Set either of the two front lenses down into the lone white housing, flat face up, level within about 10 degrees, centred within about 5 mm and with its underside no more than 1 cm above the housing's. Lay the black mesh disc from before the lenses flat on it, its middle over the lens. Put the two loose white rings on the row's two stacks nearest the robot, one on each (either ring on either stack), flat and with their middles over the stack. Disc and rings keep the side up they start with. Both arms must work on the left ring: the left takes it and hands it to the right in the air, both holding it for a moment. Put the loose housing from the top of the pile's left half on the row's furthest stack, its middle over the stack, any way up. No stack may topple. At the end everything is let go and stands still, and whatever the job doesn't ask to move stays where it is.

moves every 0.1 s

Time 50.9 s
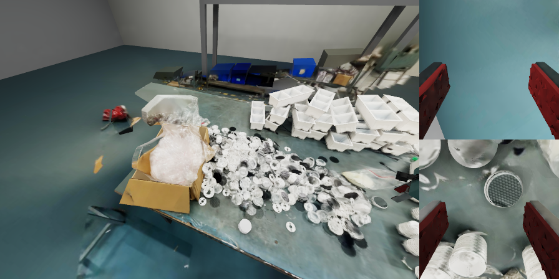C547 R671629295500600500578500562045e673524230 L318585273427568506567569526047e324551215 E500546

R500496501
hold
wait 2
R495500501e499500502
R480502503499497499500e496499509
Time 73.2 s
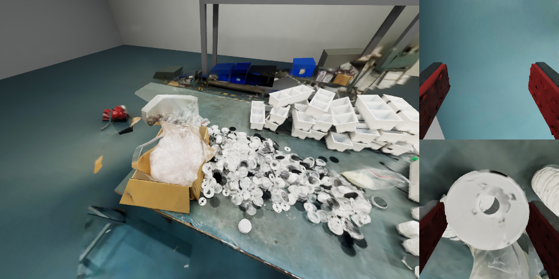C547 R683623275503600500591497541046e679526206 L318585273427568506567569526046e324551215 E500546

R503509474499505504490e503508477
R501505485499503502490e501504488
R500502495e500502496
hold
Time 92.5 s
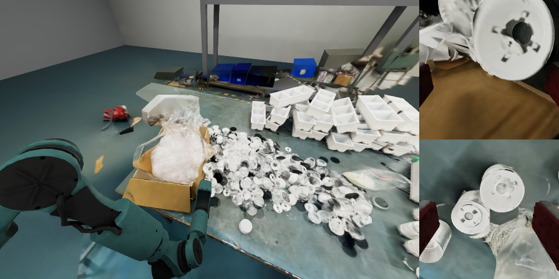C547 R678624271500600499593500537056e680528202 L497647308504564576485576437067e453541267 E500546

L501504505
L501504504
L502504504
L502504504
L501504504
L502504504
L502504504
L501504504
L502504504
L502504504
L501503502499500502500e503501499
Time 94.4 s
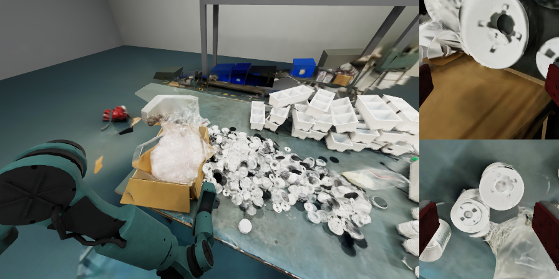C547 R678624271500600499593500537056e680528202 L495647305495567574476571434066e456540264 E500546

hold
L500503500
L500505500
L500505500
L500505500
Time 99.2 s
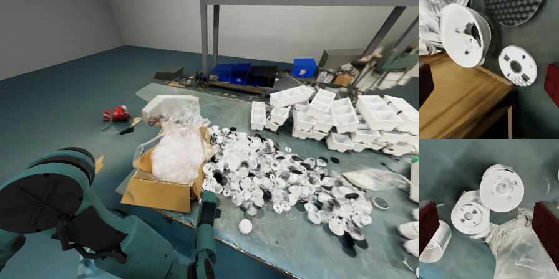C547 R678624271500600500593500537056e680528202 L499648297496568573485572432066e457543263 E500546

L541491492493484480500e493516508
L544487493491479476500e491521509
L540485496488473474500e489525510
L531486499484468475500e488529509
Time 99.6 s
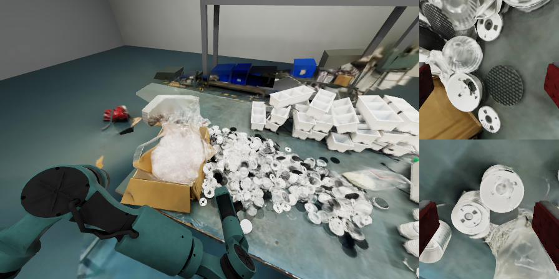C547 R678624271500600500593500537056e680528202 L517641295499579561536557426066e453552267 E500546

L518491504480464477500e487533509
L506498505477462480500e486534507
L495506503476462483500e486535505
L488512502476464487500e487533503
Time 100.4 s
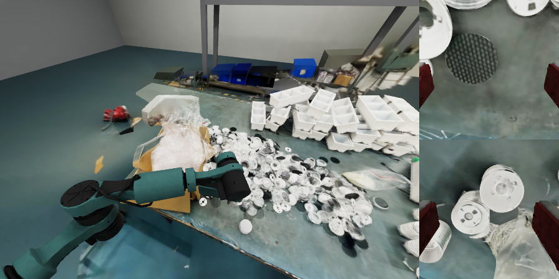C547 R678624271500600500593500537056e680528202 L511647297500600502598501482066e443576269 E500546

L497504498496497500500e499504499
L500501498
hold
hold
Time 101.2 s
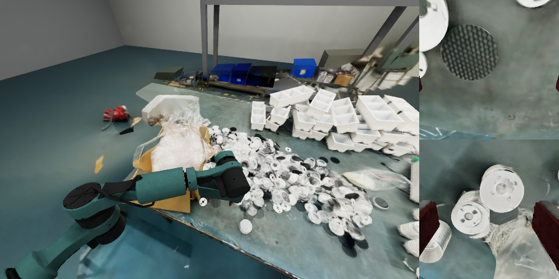C547 R678624271500600500593500537056e680528202 L511649296500600499599500484080e444577268 E500546

L500505500
L500505500
L500504499
L500503499
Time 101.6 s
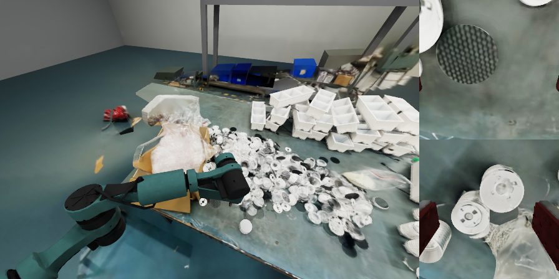C547 R678624271500600500593500537056e680528202 L511650296500600499599500484081e444578268 E500546

L500504500
L501504500
L501504500
L500503500
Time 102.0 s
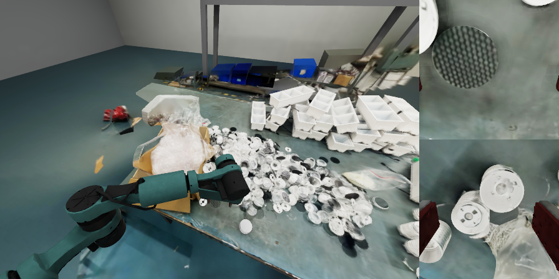C547 R678624271500600500593500537056e680528202 L511652296500600499599500484081e444578267 E500546

L500502500
L500503500
L500503500
L500503500
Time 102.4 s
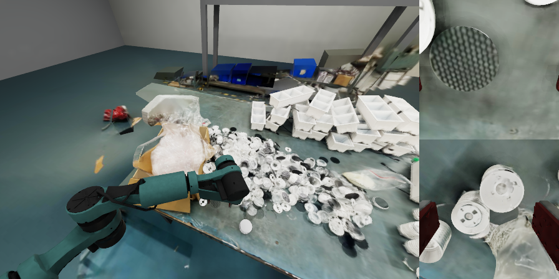C547 R678624271500600500593500537056e680528202 L511653296500600499599500484081e445579267 E500546

L500503499
L500503499
L500503500
L501502500
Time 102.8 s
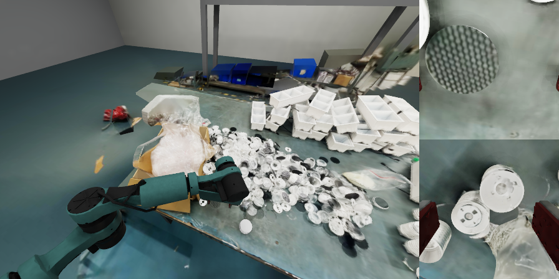C547 R678624271500600500593500537056e680528202 L511654296500600499599500484081e445579267 E500546

L501502500
L500503500
L500503500
L500502500
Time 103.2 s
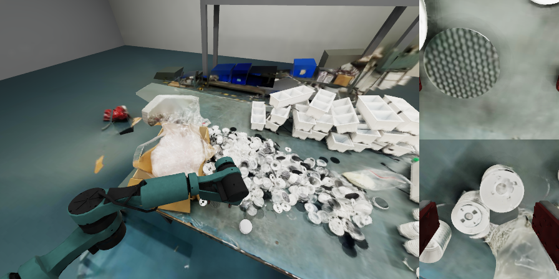C547 R678624271500600500593500537056e680528202 L511655296500600499599500484081e445580267 E500546

hold
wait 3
L500502500500500499500
L500504500
L500504499500500499500
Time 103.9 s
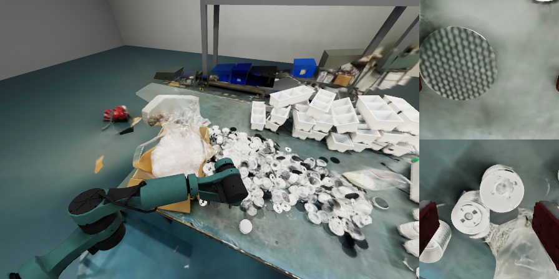C547 R678624271500600500593500537056e680528202 L512655296501600500599499484081e444580267 E500546

L500503500
L500502500
L501503499
L501503500
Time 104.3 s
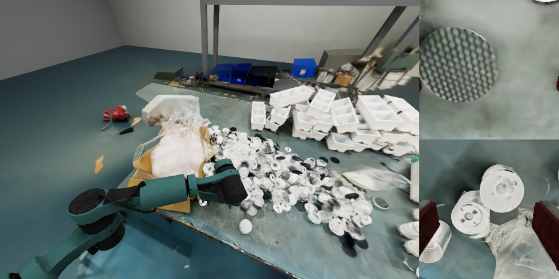C547 R678624271500600500593500537056e680528202 L512656296501600500599499484081e444581267 E500546

L499502501
L498502500
L498502500
L498502501
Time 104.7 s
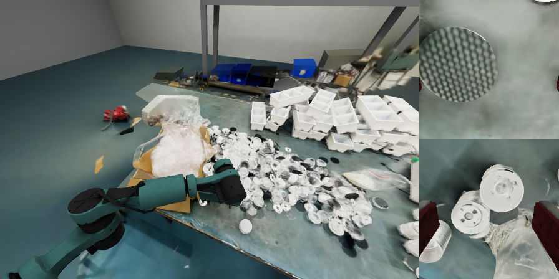C547 R678624271500600500593500537056e680528202 L512656296501600500599499484081e443581267 E500546

L499502501
L499502500
L498502500
L497502501
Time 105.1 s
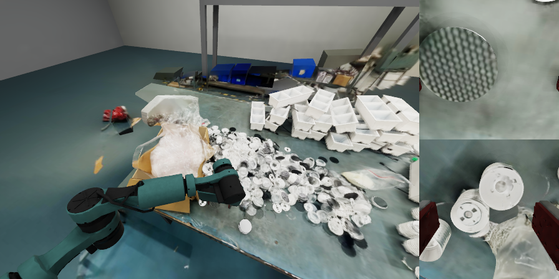C547 R678624271500600500593500537056e680528202 L511656296502600500599498484081e443581268 E500546

L497502501
L498502500
L499502500
L500502501
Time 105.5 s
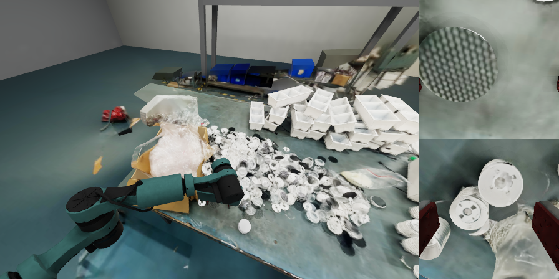C546 R675614279500600500593500537056e678517210 L508645303501600500599498485081e439570275 E500546

L500502501
L499502500
L499502500
L500502500
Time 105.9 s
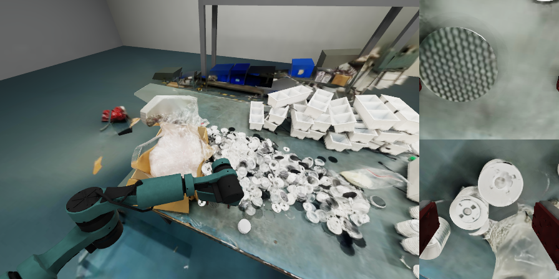C546 R675614279500600500593500537056e678517210 L508645303501600500599498485081e439570275 E500546

L500502500
L499502500
L499503500
L500502501
L500502500
L500503500
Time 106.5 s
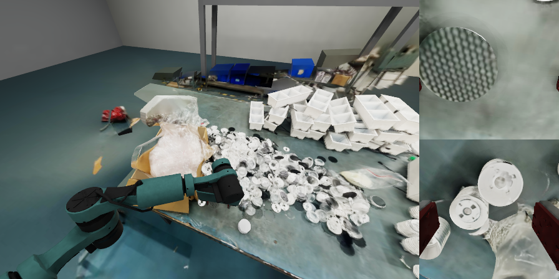C546 R675614279500600500593500537056e677517210 L508645303501600500599499485081e439570275 E500546

L500502501
L500501500
L500500500
hold
L499500500
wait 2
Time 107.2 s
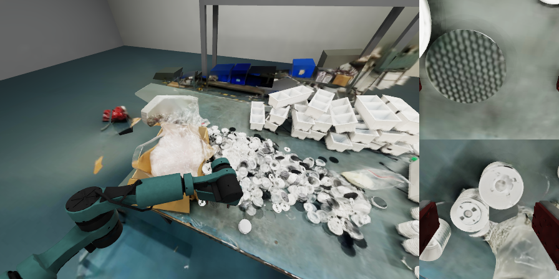C546 R675614279500600500593500537056e678517210 L507645304501600500599499484081e439570275 E500546

hold
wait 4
L499502500
L499502500
L499501499
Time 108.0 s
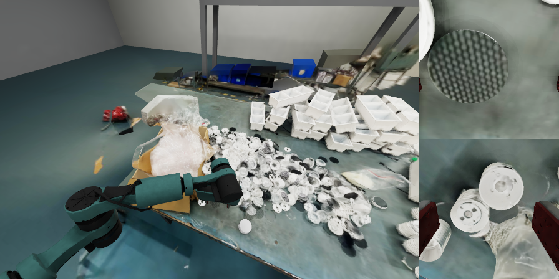C547 R678624271500600500593500537056e680528202 L510656296502600500599498484081e441581268 E500546

L499501497
L499502497
L498502498
L499501498
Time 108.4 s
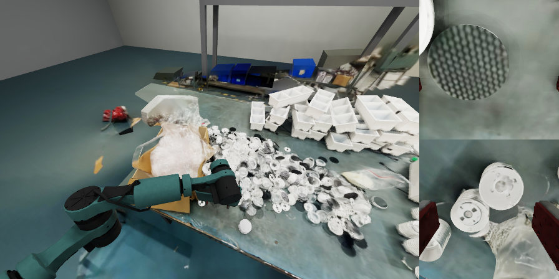C547 R678624271500600500593500537056e680528202 L510656296502600500599498483081e440581269 E500546

L499501497
L499502497
L499502498
L499501498
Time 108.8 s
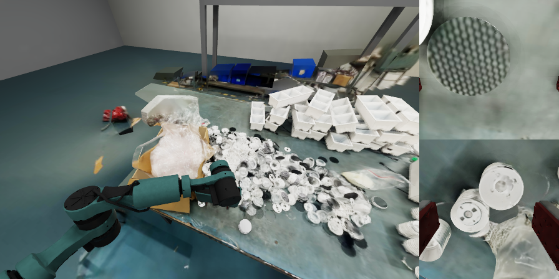C547 R678624271500600500593500537056e680528202 L509656295502600500599498483081e440582269 E500546

L499501497
L499502497
L499502497
L499501498
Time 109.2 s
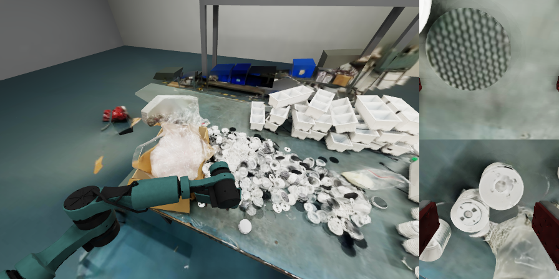C547 R678624271500600500593500537056e680528202 L509656294502600500599498483081e439582269 E500546

hold
hold
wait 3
L499501498
L499501497
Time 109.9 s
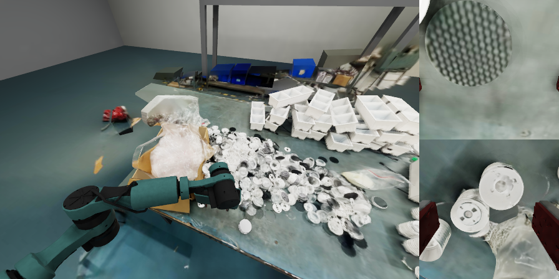C547 R678624271500600500593500537056e680528202 L509656293502600500599498483081e439582269 E500546

L499501497
L499501497
L499502497
L499501498
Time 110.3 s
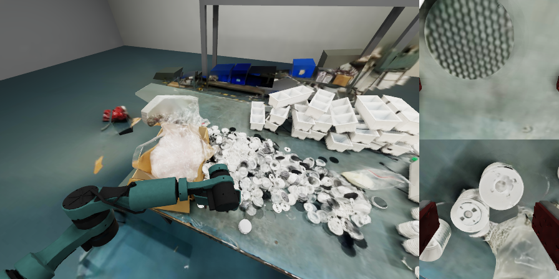C547 R678624271500600500593500537056e680528202 L509656292502600500599498483081e438583269 E500546

L499501498
L499502498
L499501498
L499501497
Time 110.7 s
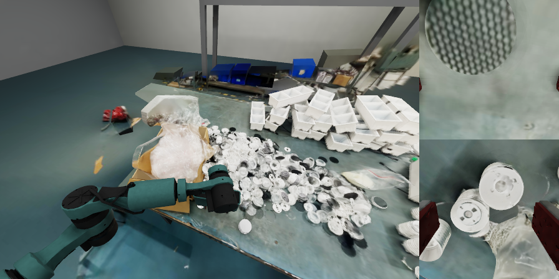C547 R678624271500600500593500537056e680528202 L508656292502600500599498483081e437583270 E500546

L498501497
L499501498
L499502498
L499501498
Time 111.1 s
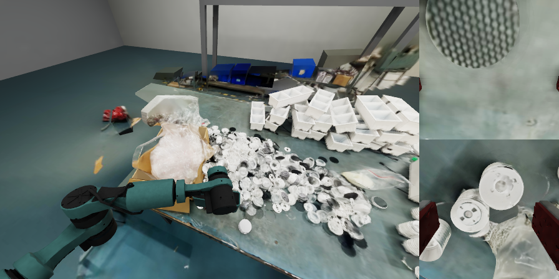C547 R678624271500600500593500537056e680528202 L508656291502600500599498483081e436583270 E500546

L499501498
hold
hold
hold
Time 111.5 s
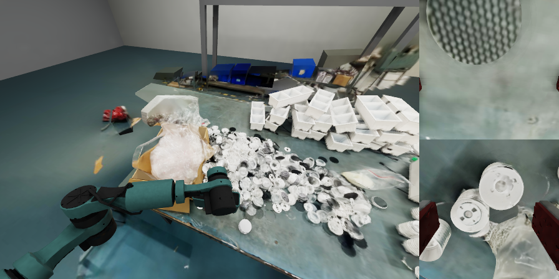C547 R678624271500600500593500537056e680528202 L508656290502600500599498483081e436583270 E500546

L501500500499500500463
L501499500499500500463
L501494500500500499477
L503489499500500499494
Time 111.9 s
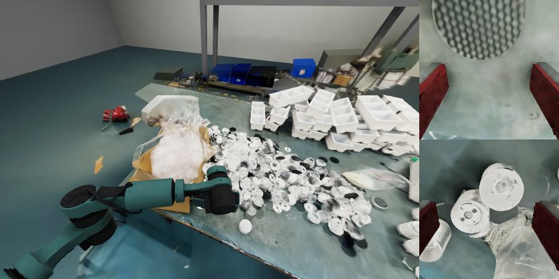C547 R678624271500600500593500537056e680528202 L507654290502600499599498484047e436583270 E500546

L501493500
hold
hold
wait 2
L501500500500502500500e501499500
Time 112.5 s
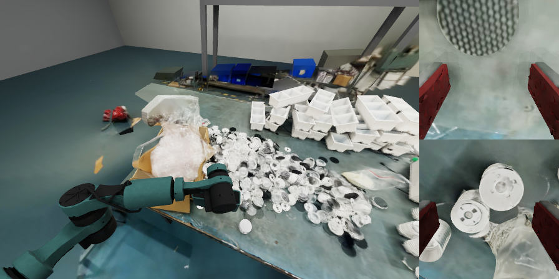C547 R678624271500600500593500537056e680528202 L508653290502600499599498484046e436582271 E500546

L502498500500505500500e501497501
L502496499501508500500e500495503
L503494499501512499500e499492504
L503492499501516499500e499489505
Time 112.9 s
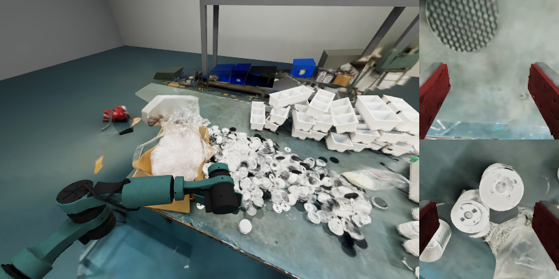C547 R678624271500600500593500537056e680528202 L509650289503600500595497469046e436579272 E500546

L503490499501519499500e499486506
L503489498501522499500e499484506
L503488497502524500500e499482506
L502488497502526500500e499480506
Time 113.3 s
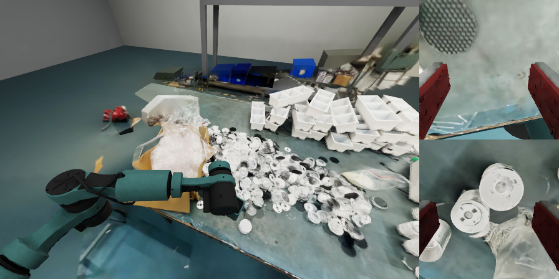C547 R678624271500600500593500537056e680528202 L510645288504600501579498438046e436571274 E500546

L500488496502527500500e498479506
L498488496502528501500e498478506
L497489495501529501500e499477505
L496489495501529502500e499475504
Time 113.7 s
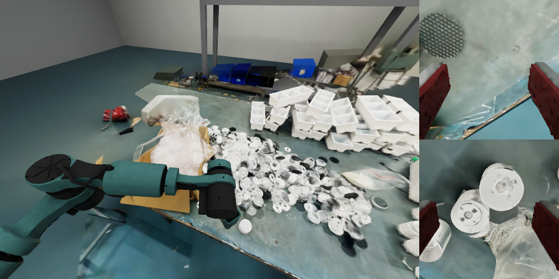C547 R678624271500600500593500537056e680528202 L510640286503600502544500410046e435562276 E500546

L495491495501528502500e499476503
L494492495501527502500e498476503
L491492495501526502500e498476502
L491493495500525502500e497478501
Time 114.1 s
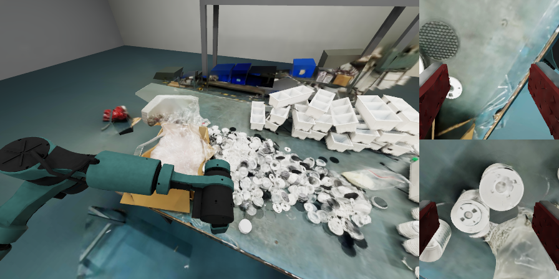C547 R678624271500600500593500537056e680528202 L507636283501600502504502400046e434551277 E500546

L490494496500523503500e499479500
L490494496500521503500e499480499
L491495497500519502500e499483499
L491497497499516502500e499485499
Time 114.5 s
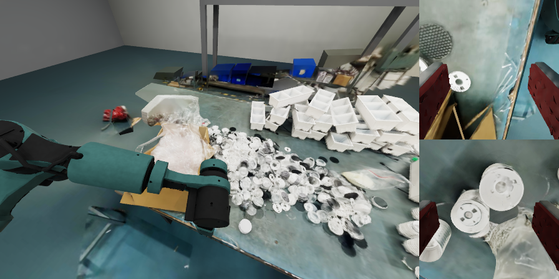C547 R678624271500600500593500537056e680528202 L503634281498600502473501404046e433543277 E500546

L492497498499514502500e499487499
L494498499500511501500e499490499
L495499499500507501500e500493499
L497500499499504501500e500496500
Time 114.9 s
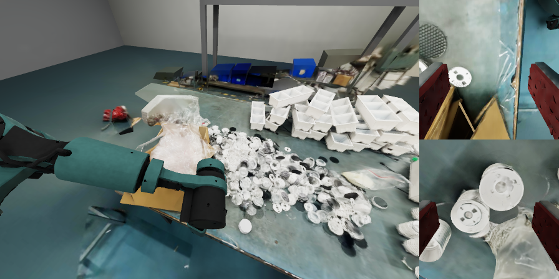C547 R678624271500600500593500537056e680528202 L500633280496600501459500409046e433539276 E500546

Le501500500
hold
hold
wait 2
L495515515e496510504
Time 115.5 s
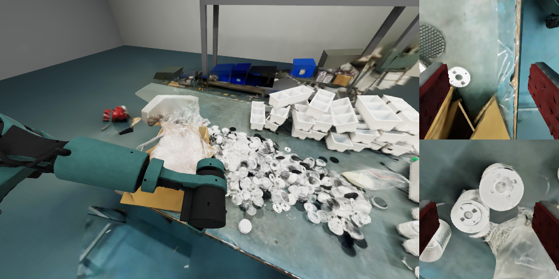C547 R678624271500600500593500537056e680528202 L499634281496600501458499409046e432540277 E500546

L481545542e489529509
L475552545e487533509
L487528519e493518505
L497507502
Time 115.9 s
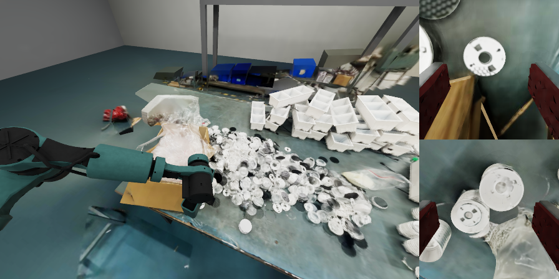C547 R678624271500600500593500537056e680528202 L492648295496600501458499409046e429548279 E500546

hold
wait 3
L501503500
L502505501
L501506501
